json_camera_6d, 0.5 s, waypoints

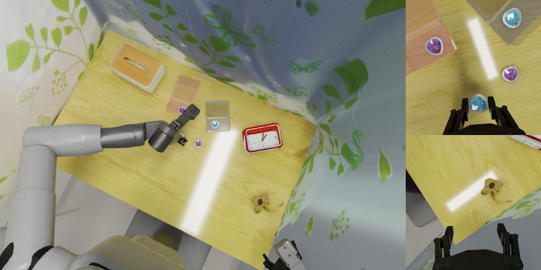R 224 350 809, -25 -21 94, 82 -56 9, 72. L -91 4 1047, 14 0 99, 78 62 -11, 33. Camera 1096, 0 -16 -99
{"right": {"position": [0.224, 0.350, 0.809], "rotation": [-0.511, -0.800, -0.315, 0.823, -0.561, 0.088], "gripper": 0.072}, "left": {"position": [-0.091, 0.004, 1.047], "rotation": [0.616, -0.783, -0.085, 0.776, 0.622, -0.106], "gripper": 0.033}}

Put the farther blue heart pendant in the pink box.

{"right": {"position": [0.224, 0.350, 0.809], "rotation": [-0.510, -0.800, -0.316, 0.824, -0.560, 0.088], "gripper": 0.072}, "left": {"position": [-0.092, -0.006, 1.033], "rotation": [0.588, -0.804, -0.088, 0.798, 0.595, -0.098], "gripper": 0.026}}
